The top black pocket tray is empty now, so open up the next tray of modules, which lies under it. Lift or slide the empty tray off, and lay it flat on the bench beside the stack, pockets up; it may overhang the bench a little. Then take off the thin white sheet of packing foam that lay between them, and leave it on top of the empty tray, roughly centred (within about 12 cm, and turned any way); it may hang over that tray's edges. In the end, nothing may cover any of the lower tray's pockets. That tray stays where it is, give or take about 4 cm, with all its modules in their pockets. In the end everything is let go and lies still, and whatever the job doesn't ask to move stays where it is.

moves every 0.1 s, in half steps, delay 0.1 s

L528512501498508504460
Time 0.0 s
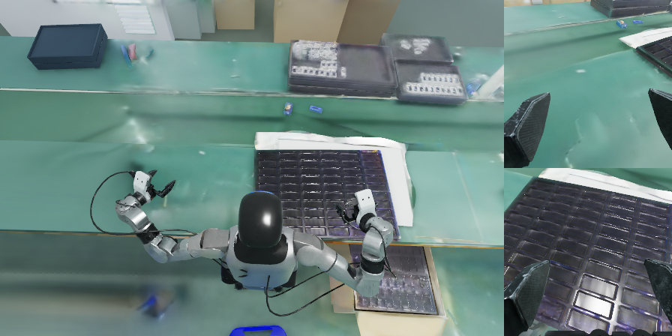C564 R579729331475559577595501530083e583725265 L423735358552529580585492448082e428742292

L556522502495516510460
L564524503495520510463
L570524503495522510482e500498484
L574526504493522509493e500494484
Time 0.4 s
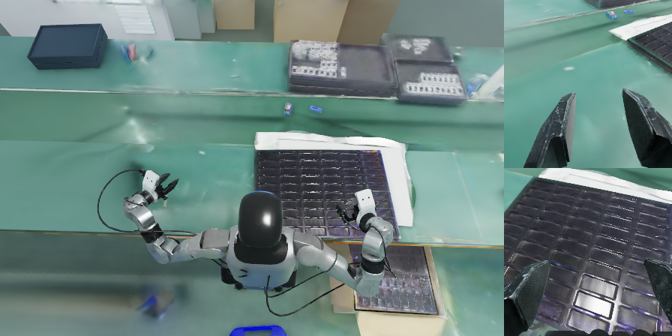C564 R579729331475559577595501530083e583725265 L431739358557533575581494441034e428744292

L584526505495526512500
L560512504499518508500
L558518502497518508500
L566524503495520508500
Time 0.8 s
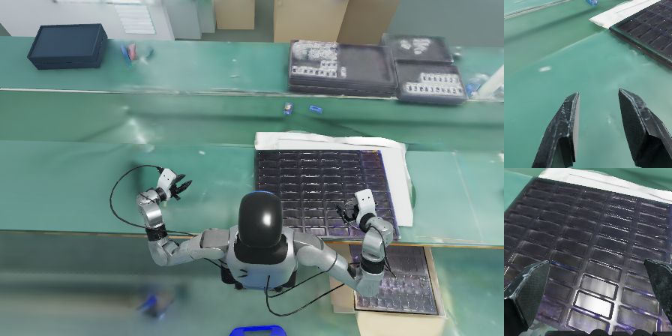C564 R579729331475559577595501530083e583725265 L443743359564540566573497432031e428743290

L580530504493524509500
L556520502493516505500
L556520500493516507500
L564520501495518510500
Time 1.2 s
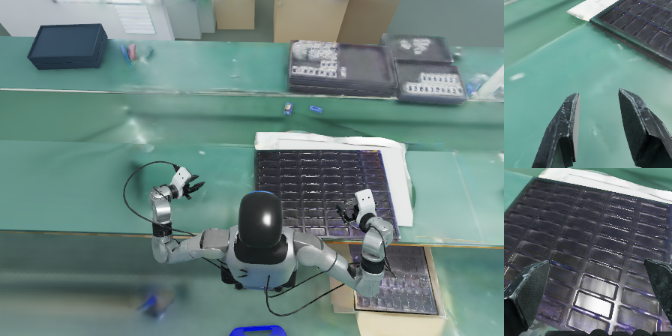C564 R579729331475559577595501530083e583725265 L454747359569546557565498424031e429744293

L578524500495524512500
L554520500495516508500
L556518500493516509500
L566518501493518513500
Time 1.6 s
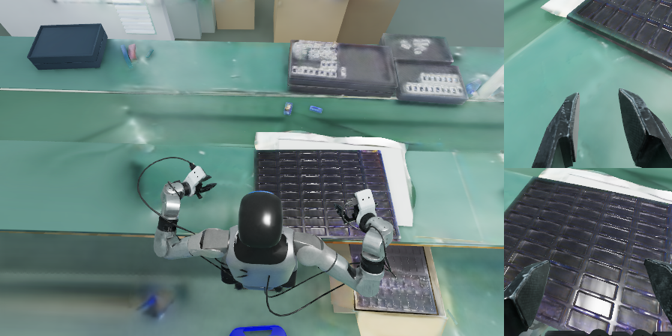C564 R579729331475559577595501530083e583725265 L465751359572552547555499417031e429743297

L569518497493518513500
L569522493488518519500e501474552
L573522495487518525500e507468571
L561520494490514523500
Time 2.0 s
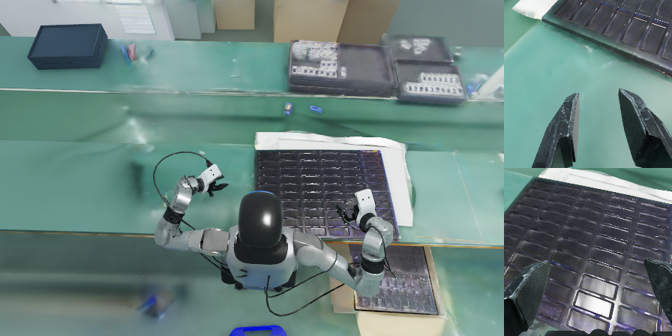C564 R579729331475559577595501530083e583725265 L478752360571560537545503411031e429740306

L559524490488514523500
L565522491487514527500
L557518492488514523500
L555526490485512527500
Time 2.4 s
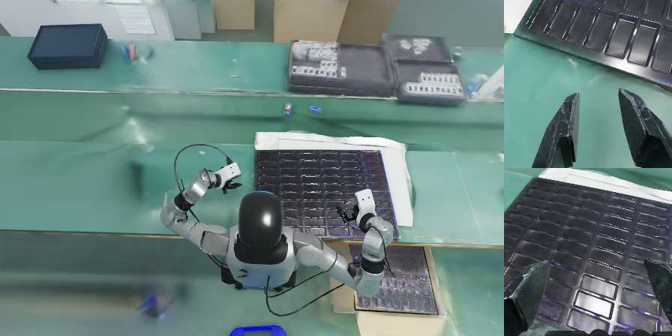C564 R579729331475559577595501530083e583725265 L491753359565571528534506406031e434735321

L561520494487514529500e560460579
L555514496489512525500e554452564
L551520491485512527500
L567518491487516529500
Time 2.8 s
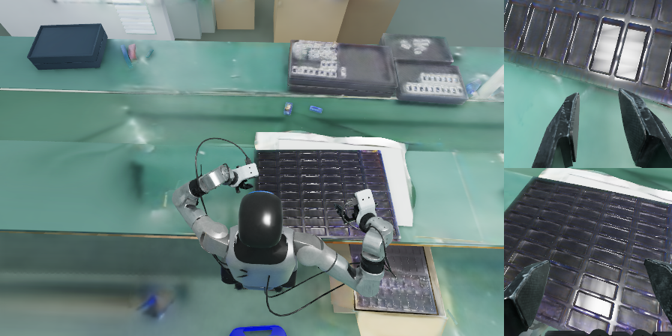C564 R579729331475559577595501530083e583725265 L501755358555581519524506403031e444729335

L561510494491514525500
L555514498489510527500
L562510498489512527500
L558502502494512523500
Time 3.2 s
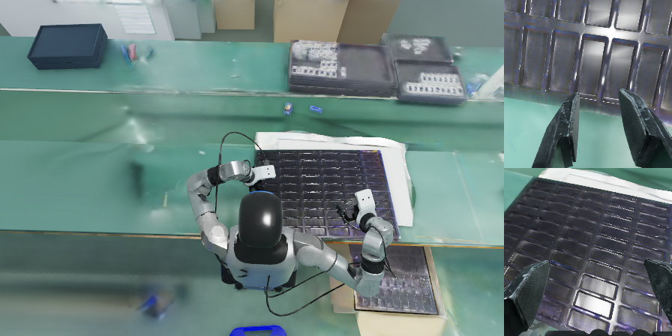C564 R579729331475559577595501530083e583725265 L513758356542590508513503401031e458721342

L555504510496510524500
L559502510498512522500
L561500508500512520500
L547504513501504514500e568458485
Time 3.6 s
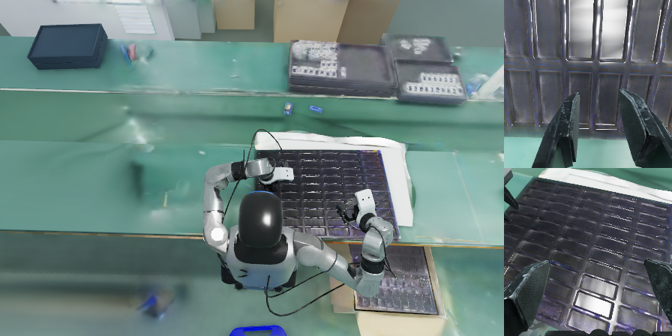C564 R579729331475559577595501530083e583725265 L524759355529596500502499400031e474712344

L541504514501500508500e552468485
L535504510
L532502505502500500500
L525496507
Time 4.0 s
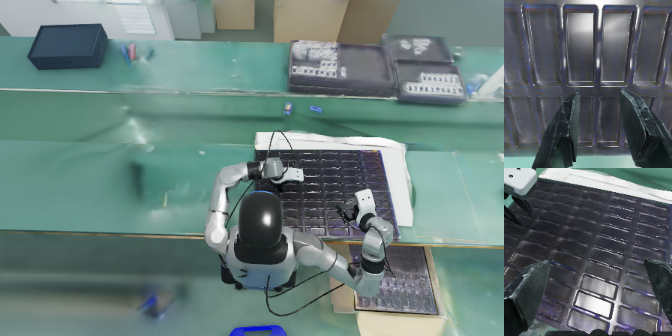C564 R579729331475559577595501530083e583725265 L530761355522597498500498400031e483708342

L523492508504502500500
L523492510
L523492512506502501500
L521494510506500501500
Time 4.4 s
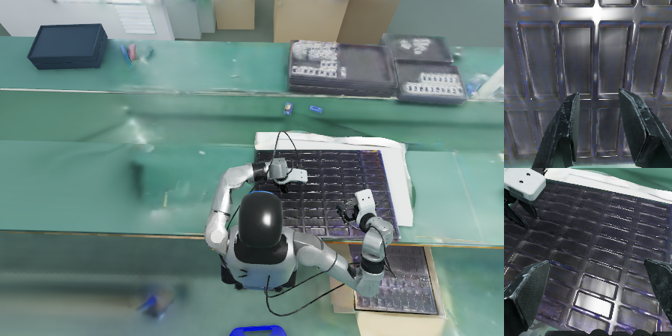C564 R579729331475559577595501530083e583725265 L533762355521598496499496400031e487708341

L517492512506500501500
L511490511506500499500
L507488511506500499500
L507488509506500499500
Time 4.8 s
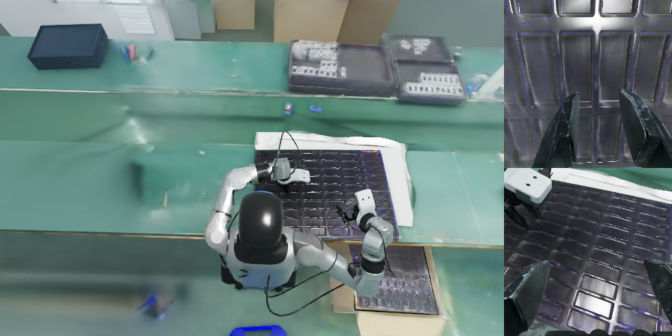C564 R579729331475559577595501530083e583725265 L535763355521598496498496400031e490708340

L505488509506500499500
L505488511506500499500
L505492507
L504496504
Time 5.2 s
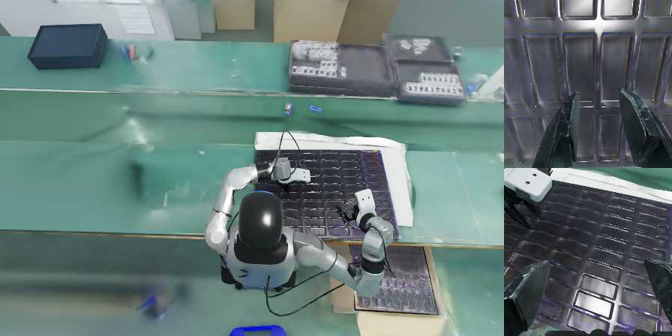C564 R579729331475559577595501530083e583725265 L536762356521598497498498400031e490708340

hold
hold
hold
L502512498
L502524498502498502500
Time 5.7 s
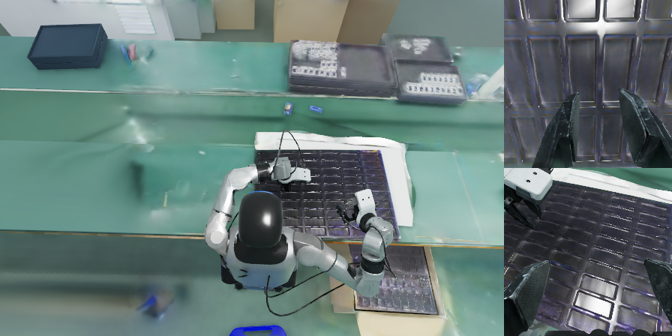C564 R579729331475559577595501530083e583725265 L536762356521598498498498400031e490708340

L504530496
L502518496
L500514498
L500516496
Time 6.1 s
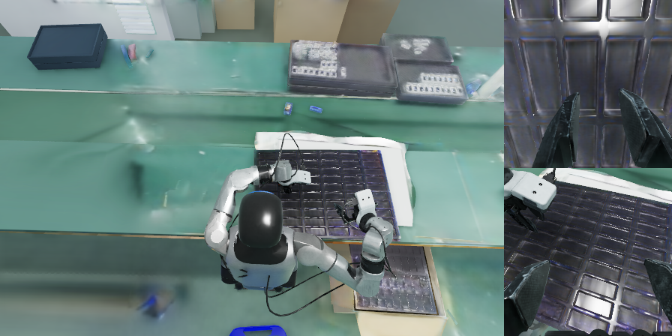C564 R579729331475559577595501530083e583725265 L536765356520598500499500400031e491710340

L500516496
L503514494
L503514494
L502516496
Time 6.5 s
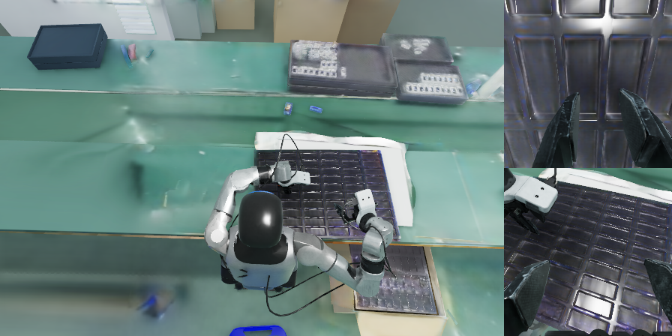C564 R579729331475559577595501530083e583725265 L536768356520598500499500400031e491712341

L500516496
L500512498
L500508498
L500506498
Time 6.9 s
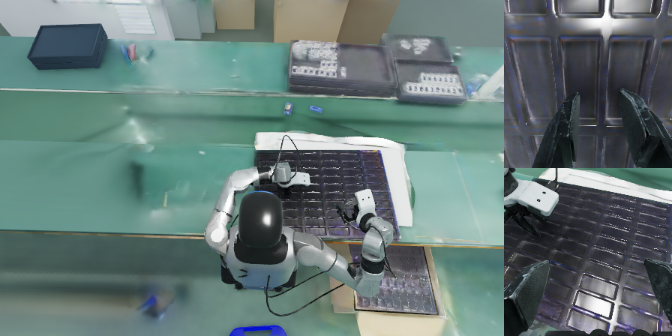C564 R579729331475559577595501530083e583725265 L536769356520598499499500400031e491713341

L500506498
L500506498
L500506496
L500506498
L500506498
L500506498
L500504498
L500504498
L500506498
L500504498
L500504498498500500494
L500502498498500502494
L498502498500500502472
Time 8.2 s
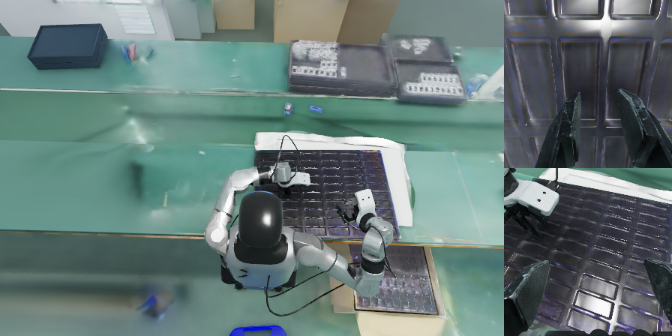C564 R579729331475559577595501530083e583725265 L537769356521598499499499400027e491713341

L496502498500500502475
L496502498500500502490
L496502500500500502495
L496502500500500502495
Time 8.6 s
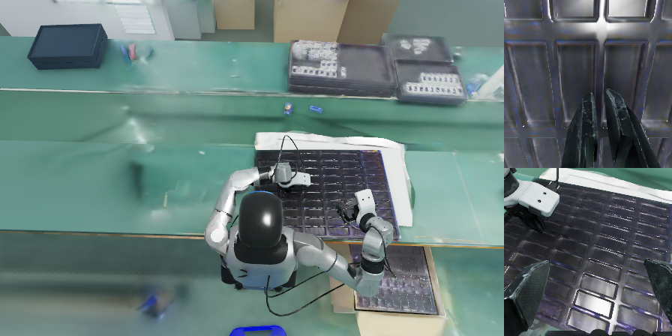C564 R579729331475559577595501530083e583725265 L537769355521598499499499400007e491713341

L496502500500500502495
L494484501
L494464501
L476454502
L460452502
L440466500
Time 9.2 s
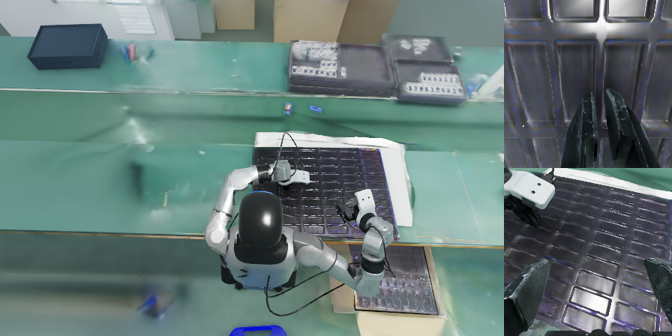C564 R579729331475559577595501530083e583725265 L534765357519598499499500400007e489710341

L432476495498504500495
L430484497
L428486495500504502494
L426488494e432474493
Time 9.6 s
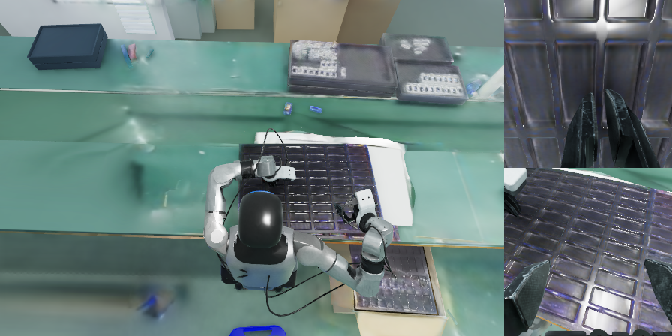C564 R579729331475559577595501530083e583725265 L520761358518598500500500400007e476707343

L424488496498504504495e431474487
L450492495
L452492497500506500494
L441486504502506500494
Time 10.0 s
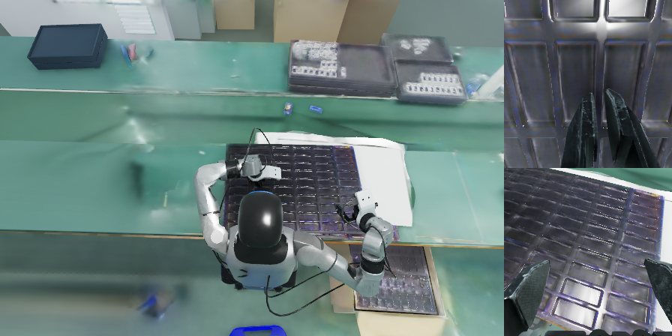C564 R579729331475559577595501530083e583725265 L507761358516599498500498400007e464704341

L427484507
L451488503
L451490503
L443488504502506502494
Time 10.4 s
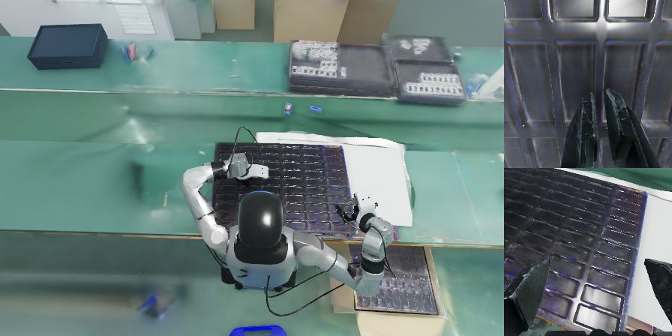C564 R579729331475559577595501530083e583725265 L495759358515599498499498400007e454702337

L425486508
L449490505
L449490505
L441488504502506502494
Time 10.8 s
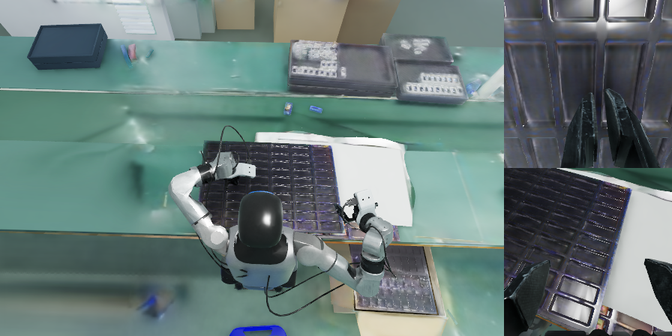C564 R579729331475559577595501530083e583725265 L484758359513599498498498400007e446701332

L425486508
L449490505
L449490507
L439488508502504502494
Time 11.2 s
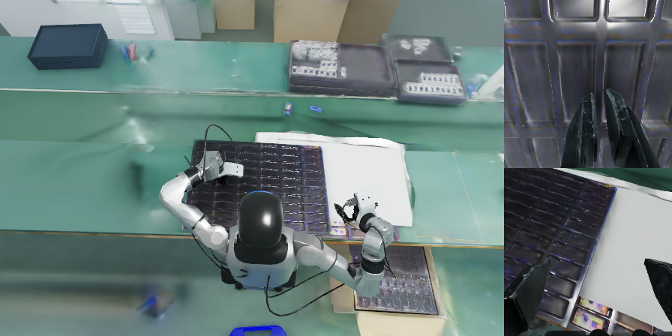C564 R579729331475559577595501530083e583725265 L472757360512599497497498400007e439702326

L422486512
L447488509
L445488508504504502494
L437490508
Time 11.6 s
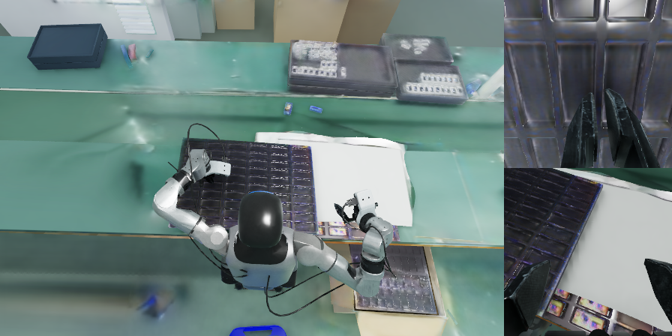C564 R579729331475559577595501530083e583725265 L461756361511599498497498400007e435703321

L421488510502502502494
L445492506
L445494506501502506494
L437498506501502510495
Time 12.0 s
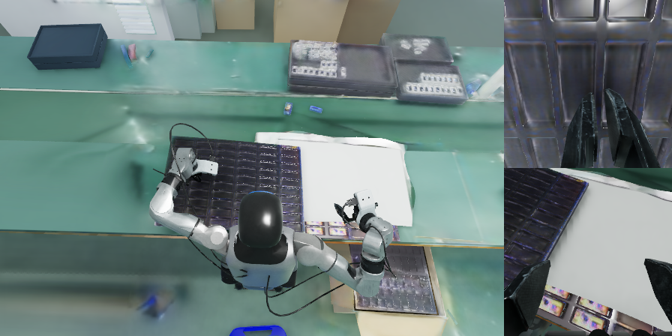C564 R579729331475559577595501530083e583725265 L449755362509600498496499400007e432705317

L421500508503500512494
L445498506501500508495
L441504504501500514494
L433508505502500520494
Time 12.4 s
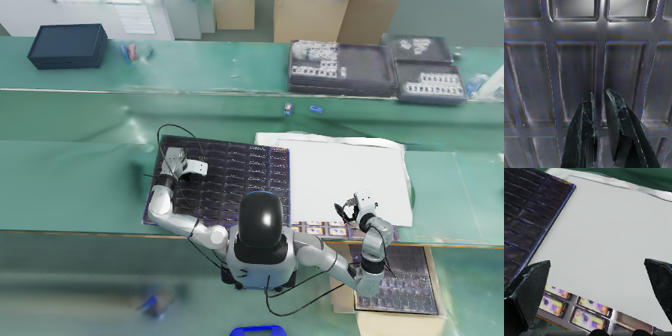C564 R579729331475559577595501530083e583725265 L437756363503600499495499400007e431706316

L417512504501500526494
L413514503503498528494
L413516503501498530494
L413516505501498530494
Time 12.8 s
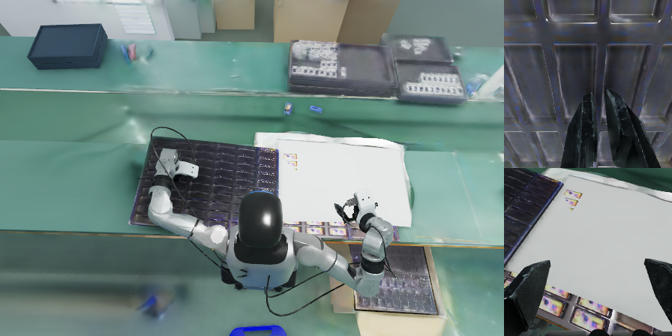C564 R579729331475559577595501530083e583725265 L424759363488599499495499400007e431707316

L411516505503498530494
L411516505503498530494
L413514503503498530494
L413514505503498530494
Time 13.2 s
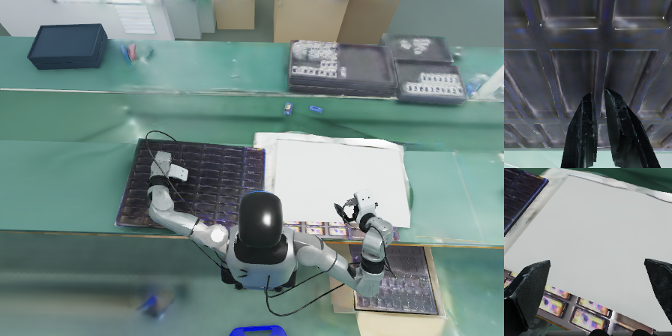C564 R579729331475559577595501530083e583725265 L409762364470595500495499400007e432708318

L415512501501498528494
L424510500502496524494
L446504499502496516494
L456508500503496514494
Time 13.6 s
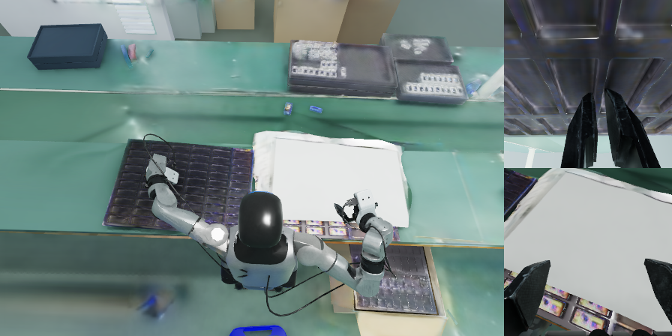C564 R579729331475559577595501530083e583725265 L397766365456590501494498400007e433711322

L464512500503498512494
L466514501501498512494
L470508497501496510494
L480508496501496506494
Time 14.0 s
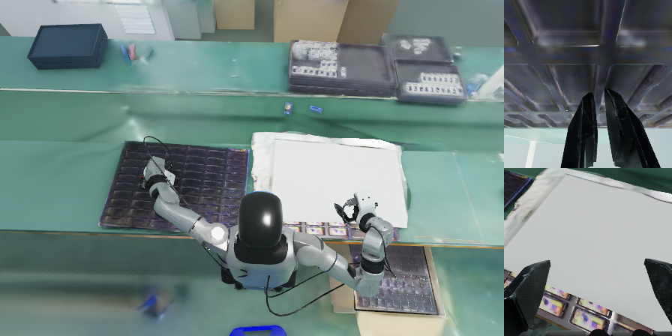C564 R579729331475559577595501530083e583725265 L392769365451587502493499400007e434714324

L484510494502494504494
L488512495502494502494
L490512495
L490510497
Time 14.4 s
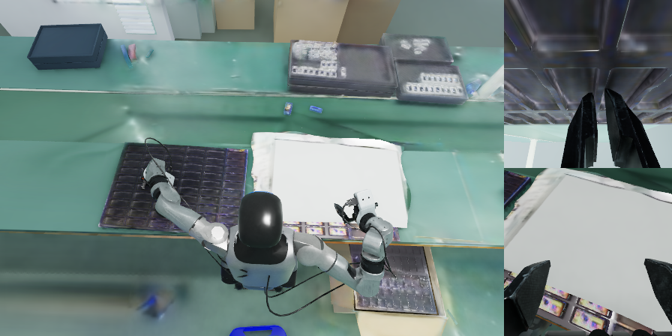C564 R579729331475559577595501530083e583725265 L391771365450586502493499400007e434715325

L490510497
L490504497
L490502495
L493502493
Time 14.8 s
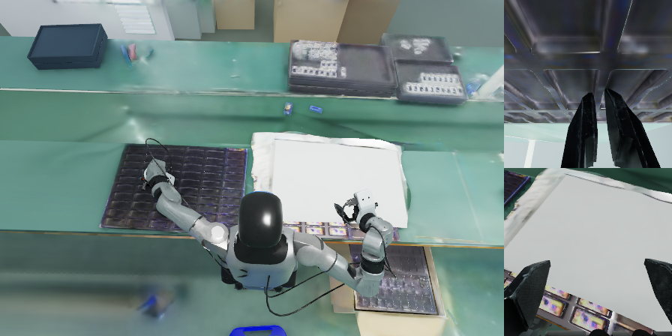C564 R579729331475559577595501530083e583725265 L391773366449586502494499400007e434716325

L493502493
L493502493
L493500493
L493502493
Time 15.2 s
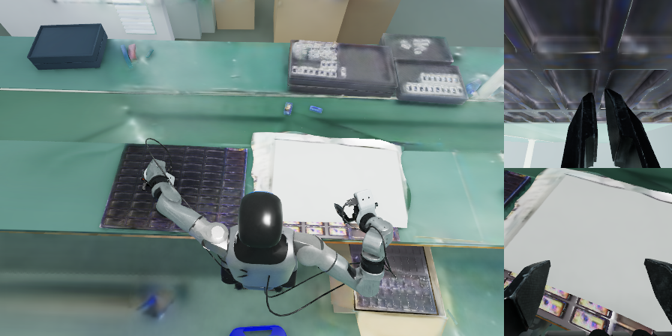C564 R579729331475559577595501530083e583725266 L391773366449586502495499400007e434716325

L493502493
L493502493
L493502493
L493502493
L493502493
L493502493
R491510511500494500460 L493500493500498502519
R484520520502488500460 L493502493500498502519
R474532534502482500469 L493500491498496502512
R470540539502480500487 L493500491
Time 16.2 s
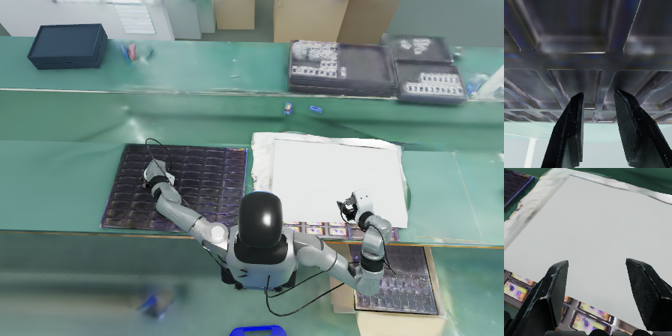C564 R578731333471558576594502534046e584726267 L390773366449586503494501400023e434716325

R465546545502476500500e505510515 L503472492
R463550546502474500500e506506517 L516444500
R461550548502472500500 L534438501500512498505
R463550550504474500500 L548450499496520498505
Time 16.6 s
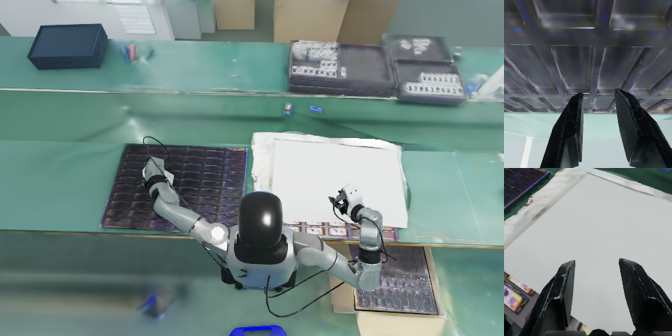C564 R571739341459556572588502548037e584728270 L391766365450586502496500400025e433713322

R465550549502474500500 L568472499494534497500
R465550549502474500500 L582486504494542495500
R477532532502482498500 L560494506498530498500
R479530526502484498500 L563494510500532498500
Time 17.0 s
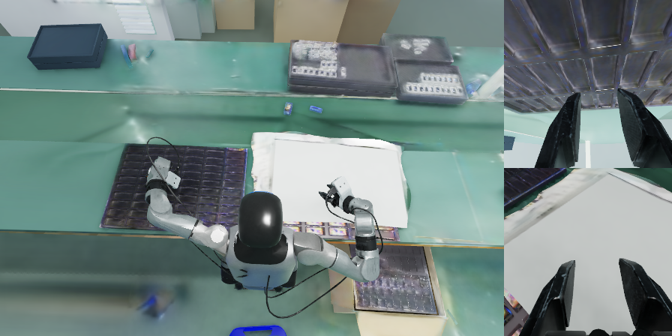C564 R565747349448555565579502561037e586730276 L401762363453588507479497402028e430708315

R477530530504484498500 L575490512500536496500
R479522526504486498500 L563488512502530496500
R480520520502486498500 L567490515502532496500
R478516520502484498500 L575488512503536494500
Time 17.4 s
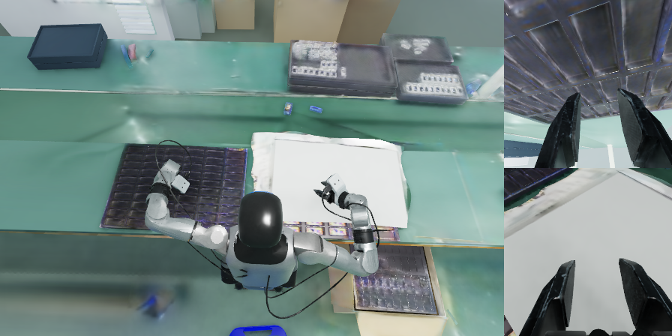C564 R562752354443554562574502567037e587732281 L411762362457589512463495407028e429708311

R484510516502488498500 L563488512503530494500
R485508511502488498500 L567486513502534496500
R485504511502488498500 L577486512503538494500
R487498511504490498500 L565486513502532496500
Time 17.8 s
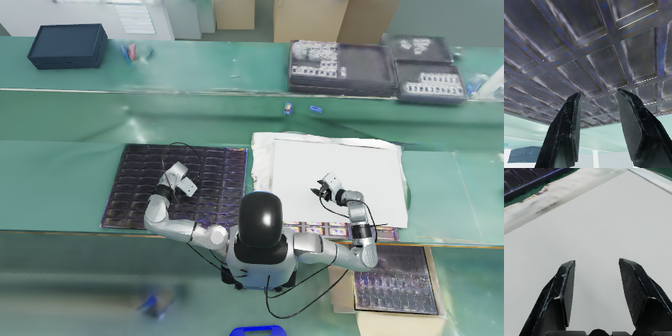C564 R559755356439554558570502572037e587732284 L422762362463591518448495415028e429708309

R491498505501486494500 L567488511503532494500
R492496503501480490500 L577488510503538494500
R494494503501484492500 L567486511503532494500
R494496503501484492500 L571486509503532494500
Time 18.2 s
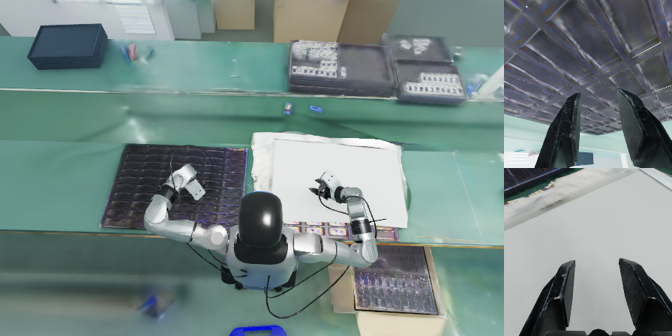C564 R558755357436556552564501577037e588731288 L432762362469592522433495426028e429707309

R494494503499480490500 L582486508501536492500
R493492505501484490500 L568488507503530494500
R494496501499484492500 L570488505503532492500e503504514
R494496501499480490500 L580488504501538492500
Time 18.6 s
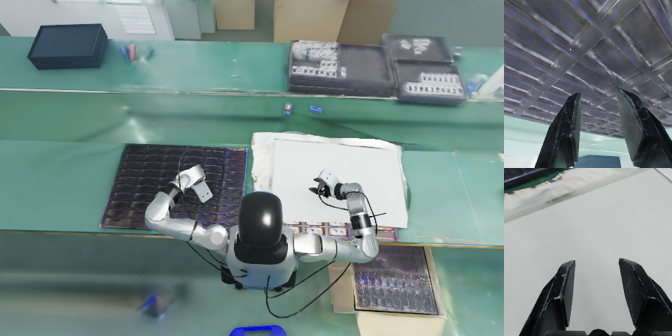C564 R557756357434560545556500583037e588729291 L442762361475594525421496438028e430706311

R496492504501484492500 L569482509503532492500
R496496504499484490500 L573478511505534492500
R494494501499482490500 L582486506503536490500
R496492504501484490500 L568488505503530492500
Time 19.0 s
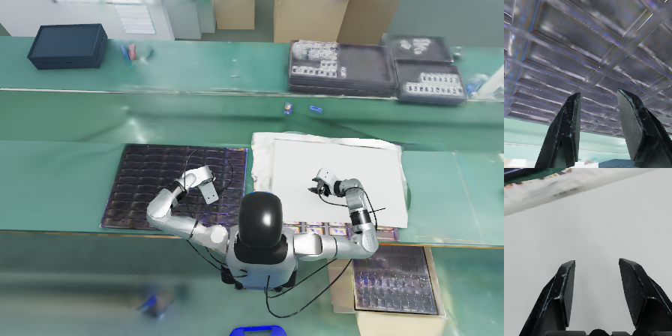C564 R556756357433564537548499588037e588728294 L453761361483595527411497454028e431706314

R496496502499484492500 L570488501501532492500
R494494501499480490500 L580486502501536490500
R496492504501484492500 L568488503501530492500
R498494502499484490500 L568486501501530492500
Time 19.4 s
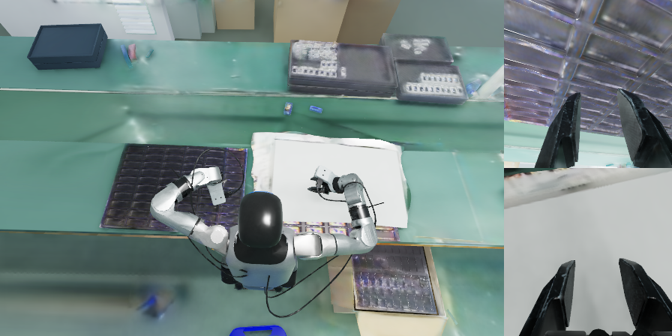C564 R555756357433568529539499592037e588727298 L465761361492596527404500472028e433705319

R496492502499480490500 L578486500501536490500
R496492502501484490500 L566486501503530490500e515504526
R496494502499484490500 L568488501501530490500e519506528
R494492501499482490500 L580488502501534490500
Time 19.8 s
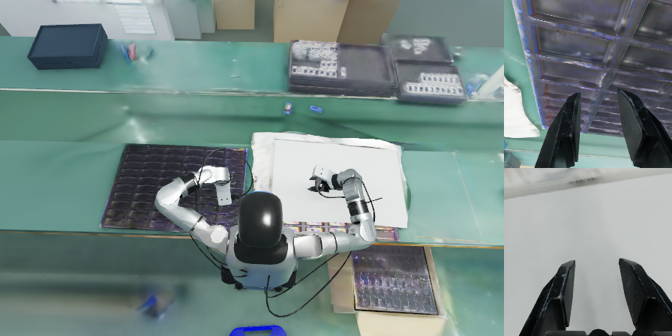C564 R555756357434572521530499596037e588726302 L475761360500597526401503489028e437705325

R496490504501484492500 L566484505503528492500
R496494500499484492500e498480516 L564492501503522492500
R494492501501482492500e498478518 L570496499501522492500
R494492501501484494500 L568496501501520492500
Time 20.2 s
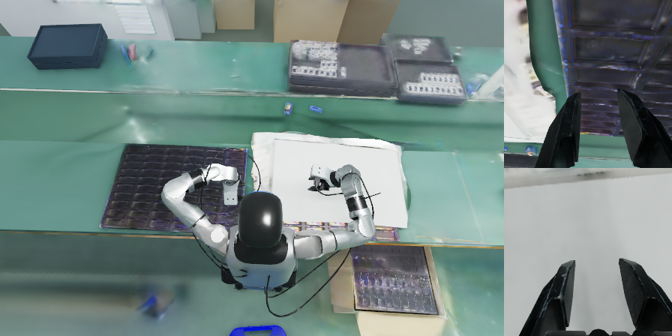C564 R555756357437577513520500598037e587725305 L485762360506597524400505505028e441706330

R494494499500488496500 L556496504503508492500
R496492504500490496500 L550498501505502494500
R494490503502490496500 L550498501505502494500
R495488506502492496500e499480508 L542496500503502494500e520514518
